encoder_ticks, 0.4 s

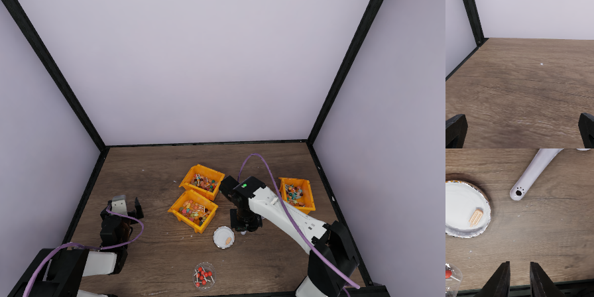R joints 37 96 79 -77 2 39, 225 -137 122, -4 -7 -100, -3 -100 7, 15. L joints -4 89 13 62 -15 -2, 361 330 97, 95 20 -23, 20 -98 -5, 87. Camera -55 -30 873, 66 -5 -75, -5 -100 1
2473,3138,2951,1170,2067,2491,15,2000,3058,2192,2756,1872,2027,87

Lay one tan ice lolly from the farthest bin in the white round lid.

2287,3175,3005,1127,2118,2763,16,2000,3058,2192,2756,1872,2027,88
